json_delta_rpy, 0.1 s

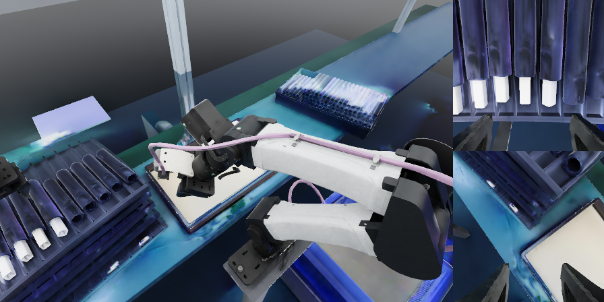R 207 -137 279, 47 39 -79, 78 -60 17, 40. L 358 168 321, 16 1 -99, 14 -99 2, 59. Camera -115 1 755, 52 -44 -73, -64 -77 1

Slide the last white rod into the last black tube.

{"left": {"position": {"x": 0.0, "y": -0.4, "z": 0.1}, "rotation": {"roll": -0.1, "pitch": -0.1, "yaw": 0.0}, "grip": 0.67}}
